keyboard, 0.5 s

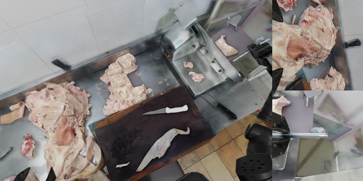R 613 704 520, 24 72 65, 60 42 -68, 11. L -417 786 -36, -1 57 82, 100 -2 2, 95. Camera 964, 0 93 38, 100 0 0

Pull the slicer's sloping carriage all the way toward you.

R> d4 s8 x3
